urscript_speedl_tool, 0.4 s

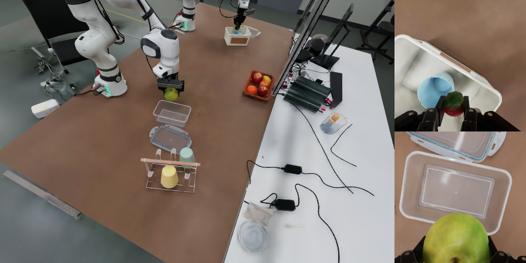R -92 727 788, -1 100 2, -100 -1 2, 78. L 418 713 1697, -1 100 1, -77 0 -63, 29. Camera 863, 6 81 59, 100 -8 0

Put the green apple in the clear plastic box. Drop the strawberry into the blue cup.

speedl(in_tool([0.058, 0.004, 0.002, 0.00, -0.01, 0.04]), a=5) # right
rq_move(142) # right
speedl(in_tool([-0.020, -0.048, 0.001, 0.00, 0.00, 0.00]), a=5) # left
rq_move(254) # left
